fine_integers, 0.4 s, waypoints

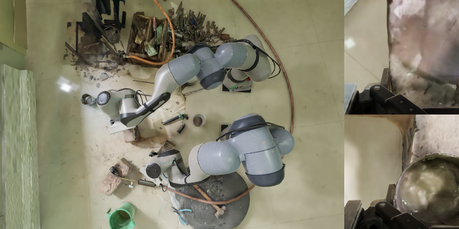R 694 175 143, -7 27 -96, 93 38 4, 82. L 469 375 79, -3 -2 -100, 85 -53 -1, 83. Camera 408 217 1141, 1 -12 -99, -100 -7 0
69363,17486,14279,-16251,-24274,-2798,8193,46883,37496,7945,27495,15169,-514,8340

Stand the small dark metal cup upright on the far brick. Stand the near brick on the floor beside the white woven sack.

70411,16949,12746,-16854,-24222,-2768,4226,47853,37964,8745,27293,14894,-106,4304
